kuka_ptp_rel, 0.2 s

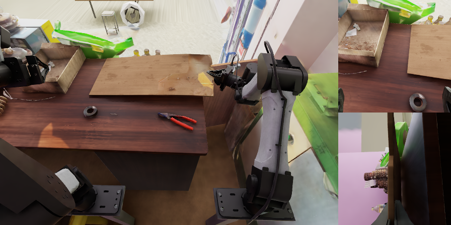R joints -10 148 78 69 -68 90, 539 -180 41, 53 85 -1, -2 0 -100, 4. L joints 47 59 56 -35 33 22, 271 397 259, 85 12 -51, 14 -99 1, 97. Camera -96 -8 543, 62 2 -79, 2 -100 -1

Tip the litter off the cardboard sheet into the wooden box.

R: PTP_REL {A1 0.12, A2 1.86, A3 0.77, A4 1.54, A5 0.19, A6 0.17}
R: GRIP(0.0)
L: GRIP(98.2)
